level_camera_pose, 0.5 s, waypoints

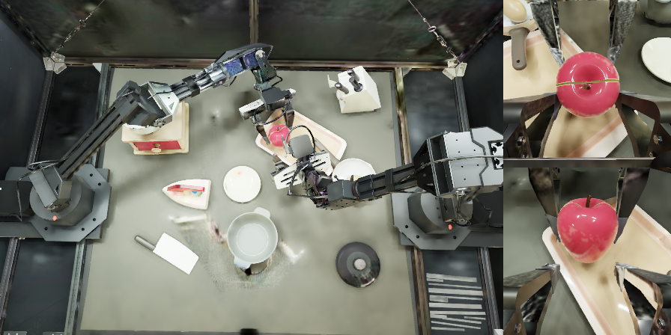R 90 964 329, -33 58 74, 91 0 41, 53. L 71 966 374, 30 59 -75, -93 -1 -37, 54. Camera 1001, 0 96 28, 100 0 0
R523741332467558574591500541053 L518742344530559425407499463054

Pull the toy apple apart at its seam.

R521738336466558574592502540054 L518741344530559425407499463047
